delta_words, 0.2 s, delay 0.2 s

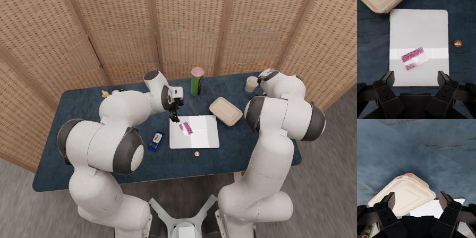R 400 1031 650, -50 87 2, -3 0 -100, 74. L -15 958 592, 32 95 -1, 2 -2 -100, 74. Camera 1143, -1 86 51, 100 1 0

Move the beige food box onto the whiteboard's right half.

R right 12 down 27 away 30 tipleft 4 open 1 L right 110 down 64 away 86 cw 1 tipright 10
